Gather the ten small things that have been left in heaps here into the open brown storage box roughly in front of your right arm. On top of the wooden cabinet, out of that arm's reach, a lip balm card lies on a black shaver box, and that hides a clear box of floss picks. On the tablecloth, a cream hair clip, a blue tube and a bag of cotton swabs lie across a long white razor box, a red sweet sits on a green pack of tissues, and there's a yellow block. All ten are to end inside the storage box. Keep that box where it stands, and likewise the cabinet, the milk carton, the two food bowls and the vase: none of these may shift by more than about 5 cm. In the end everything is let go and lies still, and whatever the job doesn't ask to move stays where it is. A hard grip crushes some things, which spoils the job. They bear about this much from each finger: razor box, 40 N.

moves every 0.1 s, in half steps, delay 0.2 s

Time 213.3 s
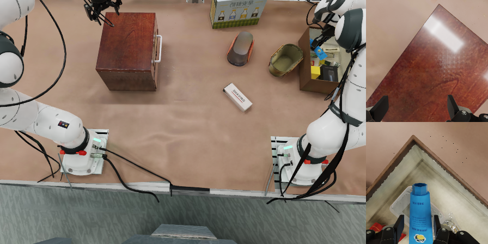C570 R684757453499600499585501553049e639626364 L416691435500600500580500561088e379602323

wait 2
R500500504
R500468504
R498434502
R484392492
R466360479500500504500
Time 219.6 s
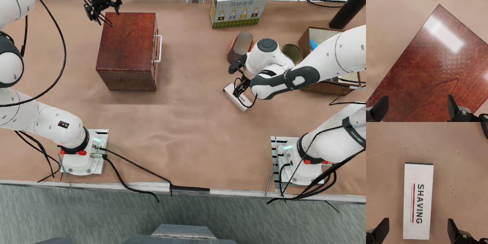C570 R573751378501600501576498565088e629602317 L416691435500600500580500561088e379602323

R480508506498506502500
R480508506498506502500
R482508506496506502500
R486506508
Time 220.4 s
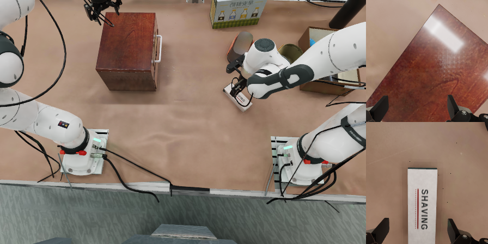C570 R570752379500600500578500562088e627603319 L416691435500600500580500561088e379602323

R506494498
R506494498
R506494498
R506494498
R504494498
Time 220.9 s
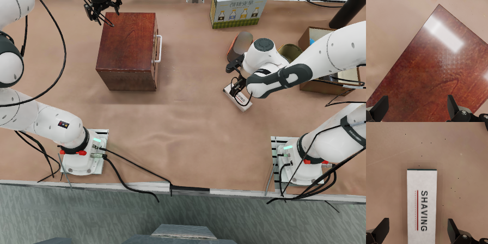C570 R570753379500600500579500562088e626603320 L416691435500600500580500561088e379602323

R504494496
R504494496
R502494496
R502494498
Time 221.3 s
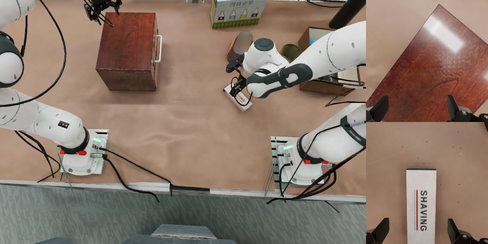C570 R570753379500600499579500562088e626603319 L416691435500600500580500561088e379602323

R502496498
hold
R504500498
R504502498
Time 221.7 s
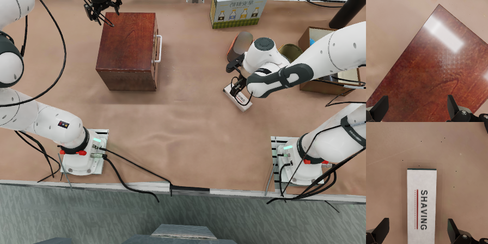C570 R570752379500600500578500562088e627603319 L416691435500600500580500561088e379602323

R504502498
hold
hold
hold
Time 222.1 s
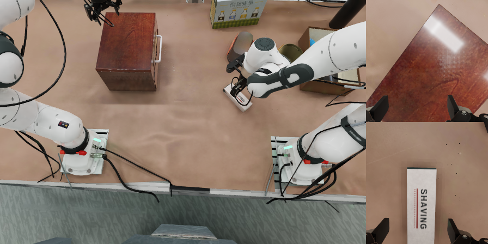C570 R570752379500600499578500562088e627603319 L416691435500600500580500561088e379602323

hold
R500522502
R500544502
R498562502
R496572504
R494574506
R492568508
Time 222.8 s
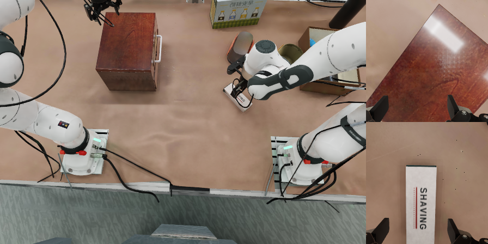C570 R571756378500600500578500562088e625604321 L416691435500600500580500561088e379602323

R492560510
R490550510
R488542512
R488536514
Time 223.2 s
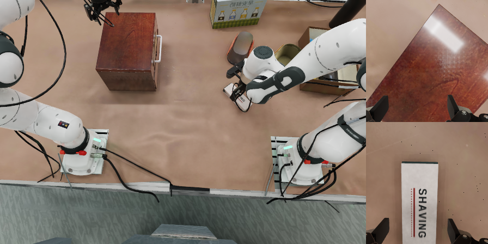C570 R572763377500600500578500562088e621606325 L416691435500600500580500561088e379602323

R486536514
R486538514
R486536514
R486532514
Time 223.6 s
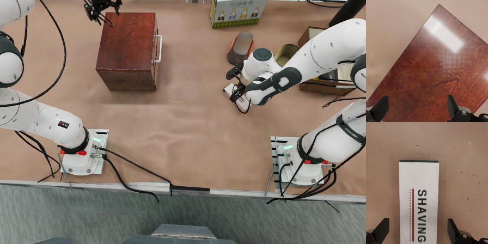C570 R572765377500600500578500562088e619606327 L416691435500600500580500561088e379602323

R486528514
R486524514
R486522514
R490522510
